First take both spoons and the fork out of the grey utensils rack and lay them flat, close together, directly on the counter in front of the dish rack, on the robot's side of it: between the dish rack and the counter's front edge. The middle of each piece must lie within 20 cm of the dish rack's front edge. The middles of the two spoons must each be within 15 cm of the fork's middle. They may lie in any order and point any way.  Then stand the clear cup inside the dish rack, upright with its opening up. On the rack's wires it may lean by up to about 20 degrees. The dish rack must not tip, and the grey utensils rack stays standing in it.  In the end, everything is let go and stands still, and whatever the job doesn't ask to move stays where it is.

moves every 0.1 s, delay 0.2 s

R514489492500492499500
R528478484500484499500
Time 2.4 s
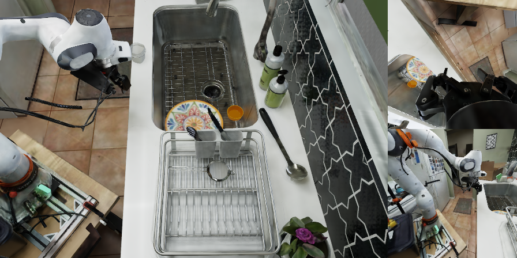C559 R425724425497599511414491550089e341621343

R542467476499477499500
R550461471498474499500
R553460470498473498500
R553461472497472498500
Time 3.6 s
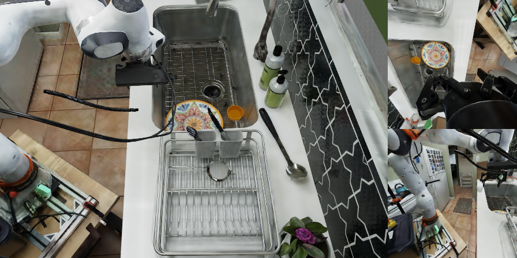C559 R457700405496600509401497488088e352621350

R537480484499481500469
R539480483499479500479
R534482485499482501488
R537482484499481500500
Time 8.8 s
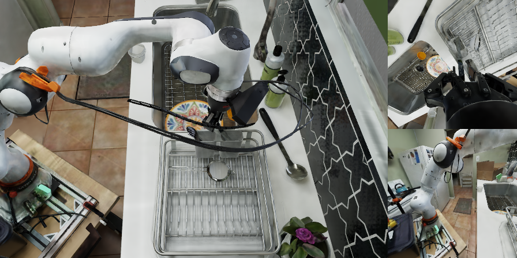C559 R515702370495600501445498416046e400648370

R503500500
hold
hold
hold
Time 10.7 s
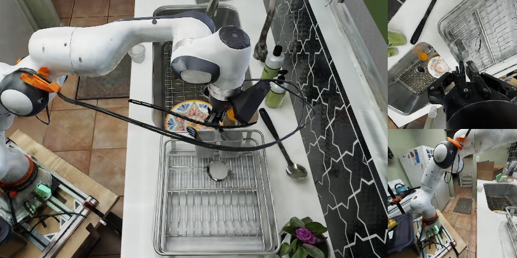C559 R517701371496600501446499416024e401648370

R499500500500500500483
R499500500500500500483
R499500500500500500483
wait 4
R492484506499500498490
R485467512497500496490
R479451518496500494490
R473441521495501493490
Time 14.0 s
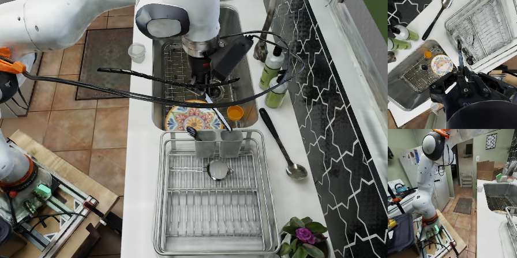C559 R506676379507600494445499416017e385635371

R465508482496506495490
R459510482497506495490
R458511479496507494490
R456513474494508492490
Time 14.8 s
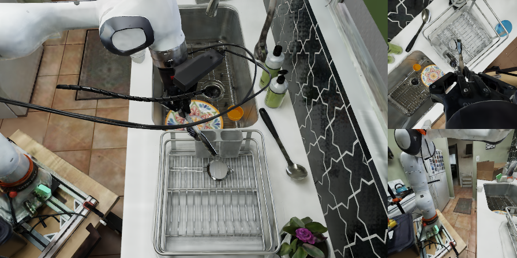C559 R491680365518595474433492426017e362623358

R466507482495506493490
R466506480495507492490
R465505476495508491490
R463506470493509490490
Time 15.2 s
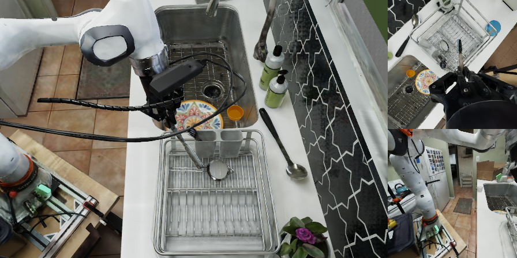C559 R481683358522591465428491432017e352621347

R470504475495507492490
R469505473494507492490
R468505471493508491490
R465507466492510490490
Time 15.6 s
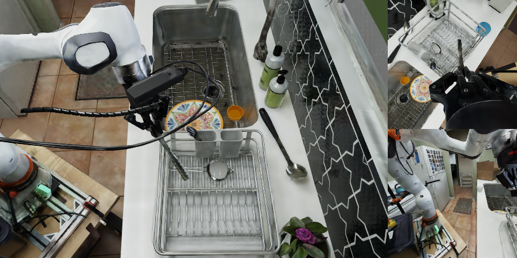C559 R472686352525587457423492437017e343622339

R471505473494508492490
R470505471494508493490
R469506468493509492490
R466507463491510492490
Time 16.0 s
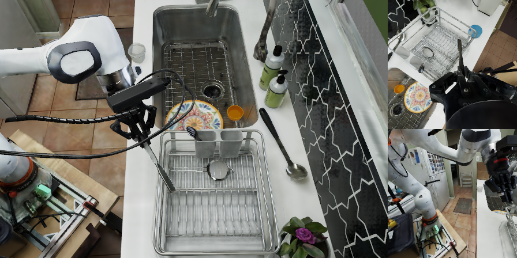C559 R464690345529582450418494443017e335623333

R464511460491510492490
R463512458491510492490
R464512458491510493490
R467515458492510493490
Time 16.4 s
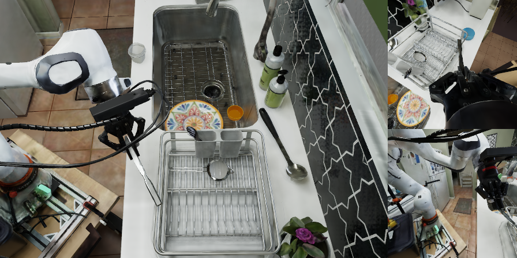C559 R456694337531575442414496449017e327625329

R470518459493509494490
R474519460494508495490
R481523462496506496490
R488528463497504496490
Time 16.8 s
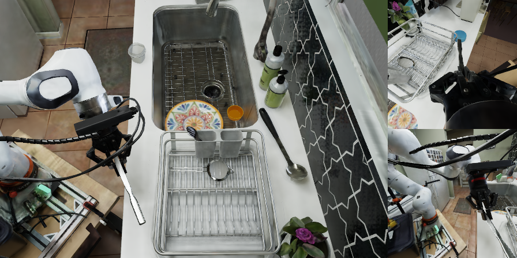C559 R447701328531570435411497455017e319628327

R493532463499503497490
R496524470500503498490
R500524469500503499490
R504525468500503499490
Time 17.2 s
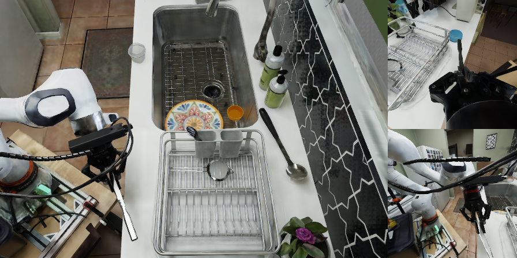C559 R443711320531567433410498457017e316629326

R506530463499504499490
R506524468499504499490
R510525467498504500490
R515526466498504500490
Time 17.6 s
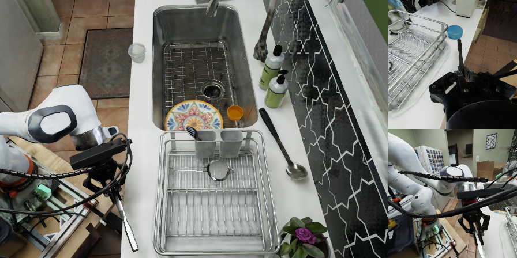C559 R442721314532568434410500456017e317629326

R517527463498504500490
R516523464497505500490
R517519468497505500490
R518515472497505500490
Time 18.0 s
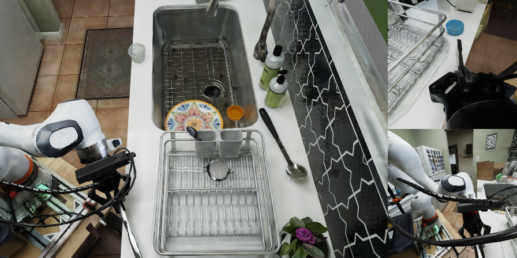C559 R444730310533568435410500455017e323626329

R518512475497504499490
R517509477496504499490
R516506478496504499490
R515504479497504499490
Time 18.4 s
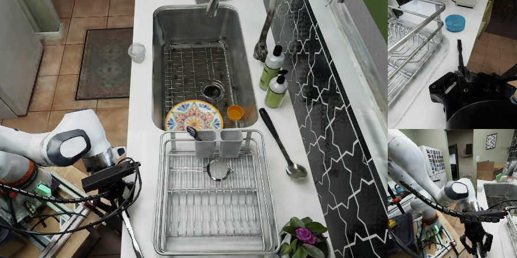C559 R446737307532569435410500456017e331624333

R515503480497504499490
R515502480497504499490
R514503481497503499490
R512503482497503499490
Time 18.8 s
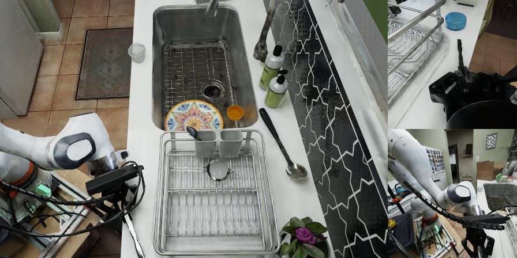C559 R448740306531568434410500457017e337622335

R510501482497503499490
R509499483498503500490
R509497483498503500490
R508496484498503499490
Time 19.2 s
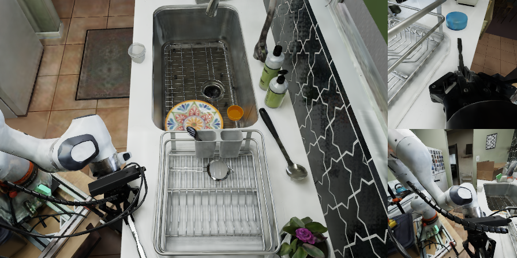C559 R449742305532568434410499457017e340622337

R508496484498504499490
R507496486498503499490
R506496490
R504497495
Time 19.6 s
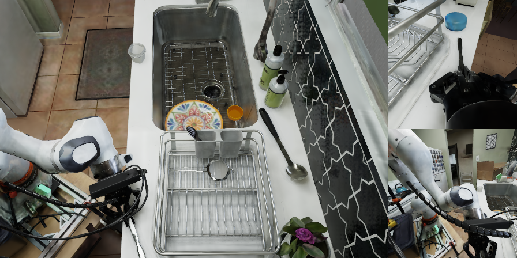C559 R450742303531567433409499458017e341622338

R502499498
hold
hold
hold
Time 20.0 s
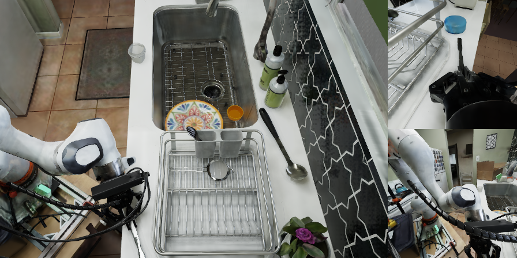C559 R451741301530566431409499459017e343622339

R499499501
R499499501
R499499501
R499499501
R499499501
R499499501
R499499501500500500516
R499499501500500500516
R499499501500500500516
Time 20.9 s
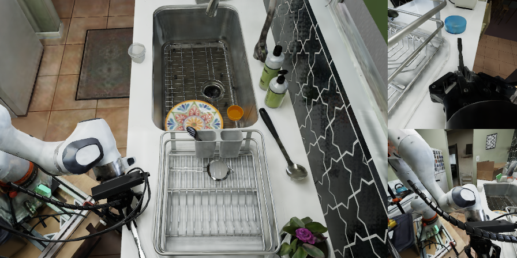C559 R451741301530566431409499459017e344622339

R498499501500500500508
R498500501
R498500501
R498501501
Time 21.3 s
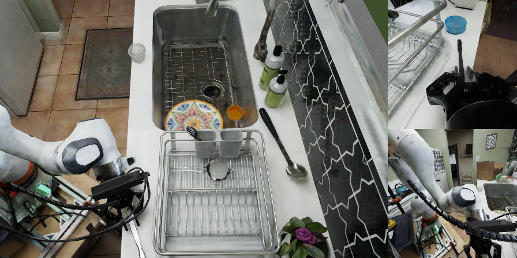C559 R452741301530566432409500459033e343622339

R498501500
hold
hold
hold
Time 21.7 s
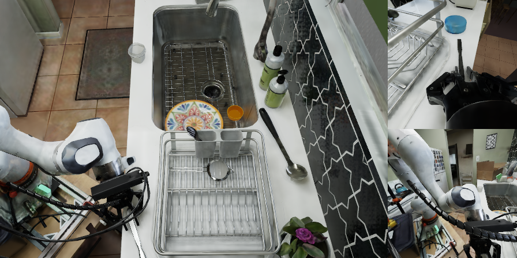C559 R451741301530566432409500459033e343622338

R497479504502497503500
R494458508505495506500
R495447520509491510500
R497443530513488513500
R501446538515486514500
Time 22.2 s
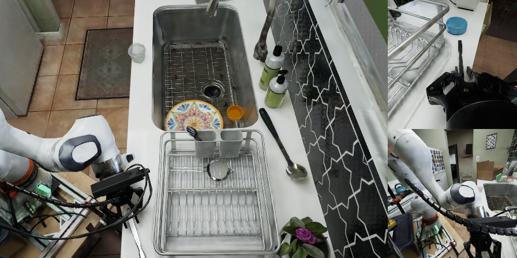C559 R451736303530568433410497457033e338622336

R505451544516485516500
R509456548516484517500
R513459549515483518500
R517462550515483518500
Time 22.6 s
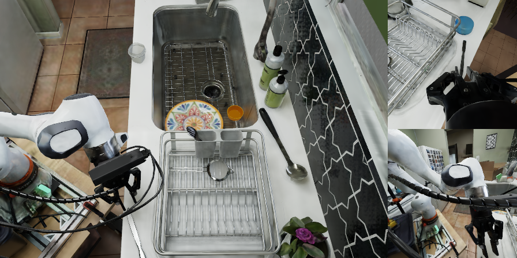C559 R452720314528580447417493445033e325626327

R521463549515483518500
R525468546514485517500
R529473541513486516500
R528481533510488514500
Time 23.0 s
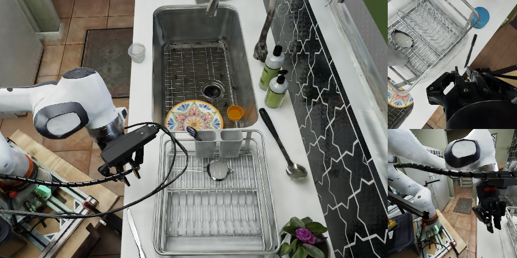C559 R455708329522591465428491431033e326627323

R532484531508489513500
R535486532508489513500
R535486531508490512500
R539487531507490512500
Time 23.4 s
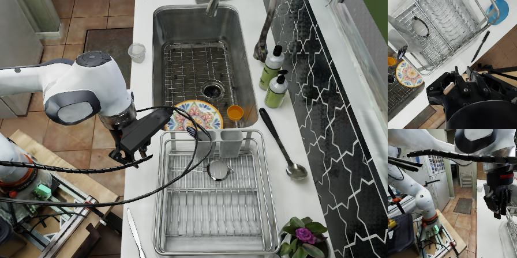C559 R460702340514597479439492422033e335626324

R543487532507490512500
R545488532507490511500
R548488532506490511500
R550488532504490510500
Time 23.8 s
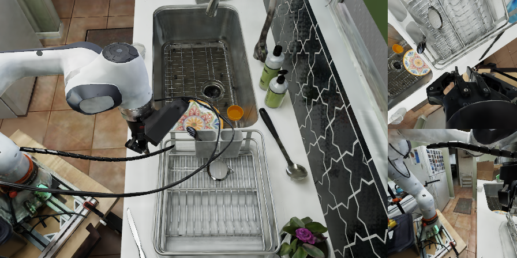C559 R468700349505599491447495415033e347623333

R550488530503490509500
R544489523500492506500
R541492520498492504500
R537494516499492504500
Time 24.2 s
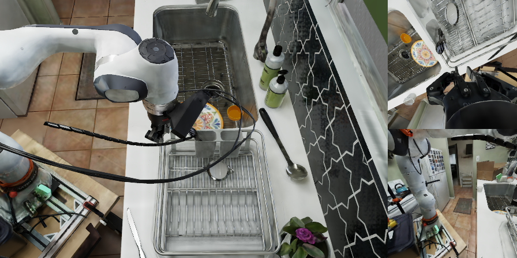C559 R477698359494600502455499411033e361623352

R533495514500493504500
R530496512501494503500e540522526
R526497512501494503500e535519516
R523498513502495502500
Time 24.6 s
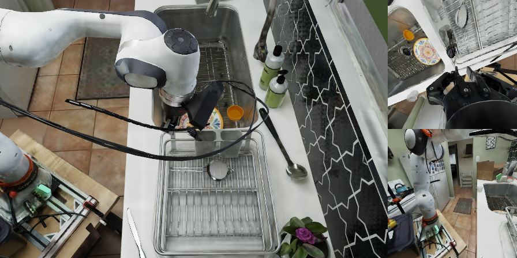C559 R484696363490599502460498409033e371627366

R520498512503495502500
R519499512503496502500
R519500512502496502500
R519502512502495502500e525515502
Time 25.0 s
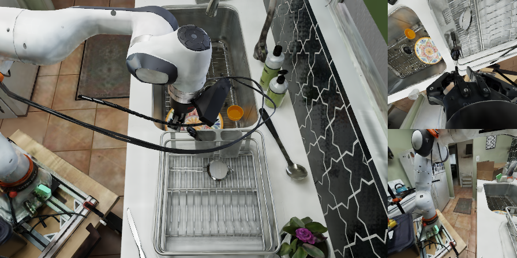C559 R488695365487599503462498407033e377630369

R517503511502496501500e521512501
R515504508501496501500
R512503504
R510503504
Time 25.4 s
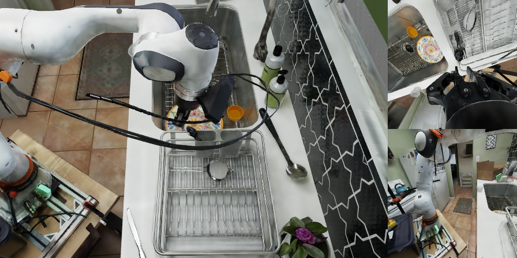C559 R490694367485599505464499407033e381632369

R510504505
R509504504
R509504504
R507504503
